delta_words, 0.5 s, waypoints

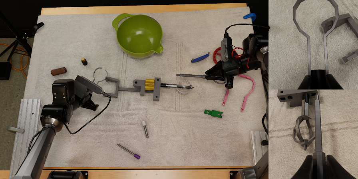R 215 882 400, -79 61 0, 11 15 98, 14. L -229 883 346, 21 79 58, 85 15 -51, 15. Camera 968, -6 93 37, 100 7 0

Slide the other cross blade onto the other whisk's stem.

R left 26 up 22 near 58 tipnear 13 cw 7 tipleft 5 close 14 L right 45 up 17 near 5 tipaway 11 cw 23 tipleft 3 close 15
